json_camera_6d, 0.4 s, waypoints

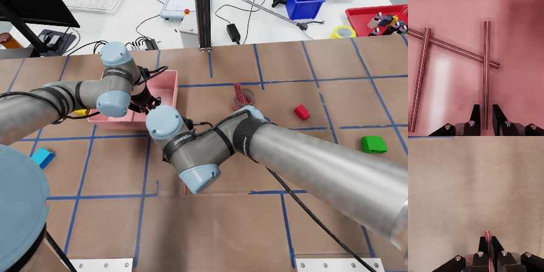R -68 98 690, 6 41 91, 100 -5 -4, 6. L -225 -96 802, 5 40 91, 98 -17 2, 15. Camera 704, -5 -41 -91
{"right": {"position": [-0.068, 0.098, 0.690], "rotation": [-0.026, -0.910, 0.414, 0.998, -0.048, -0.043], "gripper": 0.006}, "left": {"position": [-0.225, -0.096, 0.802], "rotation": [-0.167, -0.898, 0.407, 0.985, -0.174, 0.018], "gripper": 0.015}}

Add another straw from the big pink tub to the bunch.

{"right": {"position": [-0.029, 0.084, 0.650], "rotation": [-0.026, -0.910, 0.413, 0.998, -0.048, -0.043], "gripper": 0.004}, "left": {"position": [-0.224, -0.091, 0.808], "rotation": [-0.165, -0.896, 0.412, 0.985, -0.173, 0.018], "gripper": 0.016}}
